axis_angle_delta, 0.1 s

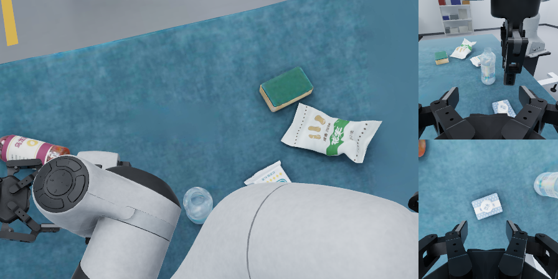R 311 136 164, 0 1 -100, -35 -94 -1, 55. L 378 214 186, -26 -90 -34, -96 27 0, 85. Camera 140 8 1010, 31 -10 -95, -31 -95 0

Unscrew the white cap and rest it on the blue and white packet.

done
